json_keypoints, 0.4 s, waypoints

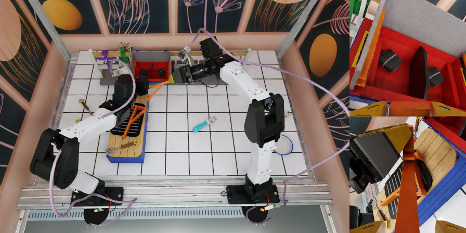R 395 -2 227, -1 90 -44, 56 -36 -75, 36. L 425 141 194, 90 -18 -39, 2 -89 46, 26. Camera -164 1 945, 48 0 -88, -1 -100 0
{"right": {"points": [397.0, -109.2, 279.6, 379.7, 8.6, 247.7, 411.2, -11.6, 205.6]}, "left": {"points": [316.7, 162.2, 240.9, 425.8, 120.4, 205.0, 424.8, 161.2, 183.9]}}

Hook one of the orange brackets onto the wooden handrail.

{"right": {"points": [395.5, -107.3, 279.1, 378.8, 10.5, 246.9, 411.2, -9.8, 205.3]}, "left": {"points": [315.9, 161.8, 242.0, 424.9, 125.9, 203.2, 424.2, 154.8, 188.2]}}
